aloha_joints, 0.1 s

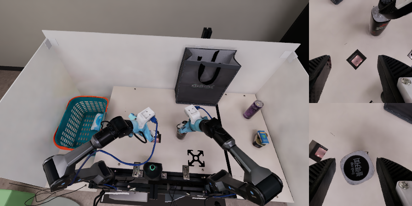R joints 30 67 -53 -1 47 1, 269 -127 315, 47 28 -84, 51 -86 0, 62. L joints -50 63 -62 3 56 -3, 205 62 378, 41 -46 -79, -74 -67 0, 69. Camera -152 38 1113, 56 2 -83, 6 -100 2
[-0.871, 1.099, -1.090, 0.045, 0.982, -0.052, 0.73, 0.522, 1.175, -0.928, -0.010, 0.821, 0.018, 0.66]

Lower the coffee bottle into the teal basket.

[-0.871, 1.099, -1.090, 0.045, 0.982, -0.052, 0.73, 0.523, 1.174, -0.926, -0.012, 0.820, 0.022, 0.74]
